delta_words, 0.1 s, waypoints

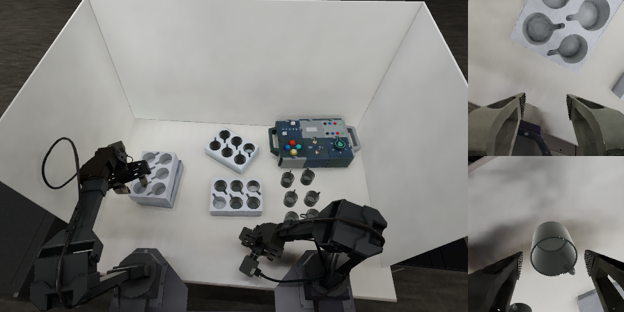R 69 969 204, -2 100 1, -87 -3 49, 67. L -348 788 365, 1 100 1, 92 -1 40, 46. Camera 1030, -2 85 53, 100 2 0

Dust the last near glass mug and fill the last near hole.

R down 9 tipaway 0 open 1 L up 1 away 1 tipaway 0 close 1
